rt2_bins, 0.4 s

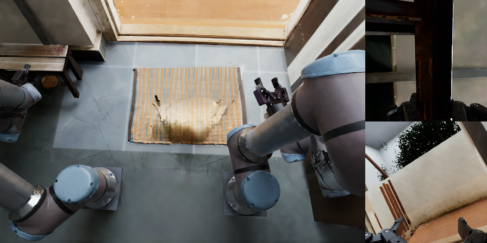R 416 -342 343, 96 29 6, 28 -84 -46, 87. L 483 638 229, 100 -9 0, 0 0 100, 49. Camera -49 -50 1170, 32 2 -95, 4 -100 0

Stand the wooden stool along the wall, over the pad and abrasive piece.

0 128 128 128 128 128 128 0 136 128 90 128 128 128 228
